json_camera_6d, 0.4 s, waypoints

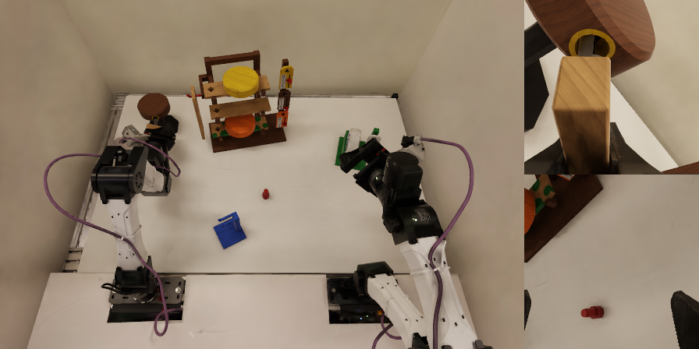R 241 -26 811, -6 -57 82, 77 50 40, 82. L -334 -165 1097, -24 -84 48, 58 -52 -62, 15. Camera 964, 1 -50 -86
{"right": {"position": [0.241, -0.026, 0.811], "rotation": [0.640, -0.654, -0.403, 0.766, 0.502, 0.402], "gripper": 0.082}, "left": {"position": [-0.334, -0.165, 1.097], "rotation": [-0.777, -0.133, -0.615, 0.583, -0.520, -0.624], "gripper": 0.015}}

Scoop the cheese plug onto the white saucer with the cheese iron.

{"right": {"position": [0.241, -0.026, 0.811], "rotation": [0.640, -0.654, -0.403, 0.766, 0.502, 0.402], "gripper": 0.082}, "left": {"position": [-0.327, -0.172, 1.085], "rotation": [-0.950, 0.090, -0.300, 0.212, -0.522, -0.826], "gripper": 0.000}}
